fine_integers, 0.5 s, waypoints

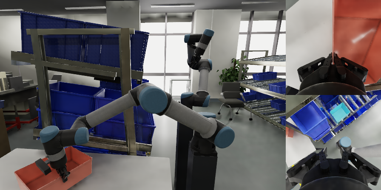R -5 -166 655, 35 -16 -92, -56 -83 -7, 50. L 761 579 119, -1 -21 -98, 85 -52 10, 4. Camera 304 1259 718, 8 -97 -22, -100 -8 0
-506,-16627,65540,28934,-9102,5997,5004,76115,57902,11939,25915,14286,-1641,381

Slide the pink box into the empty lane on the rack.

-525,-16615,65558,28931,-9092,5984,5010,76363,57986,12853,25927,14229,-1492,44
